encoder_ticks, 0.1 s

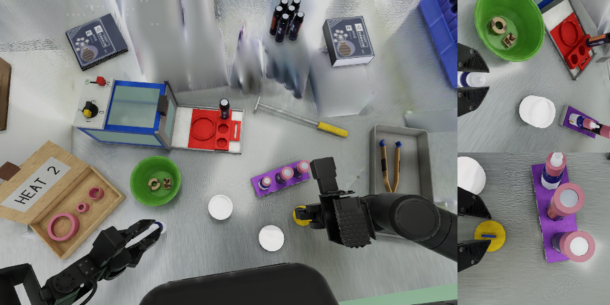R joints 8 -74 24 -144 -128 36 -73, 203 -225 85, 11 4 -99, 11 -99 -3, 29. L joints 126 68 68 -157 43 16 10, 179 194 126, 43 -48 -77, -74 -67 0, 21. Camera 176 -2 830, 27 -1 -96, -5 -100 0
2133,1202,2319,414,590,2452,1216,29,3487,2823,2826,263,2542,2235,2161,21

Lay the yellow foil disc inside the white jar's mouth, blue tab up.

2139,1221,2336,421,597,2436,1192,28,3488,2823,2826,263,2542,2235,2161,0
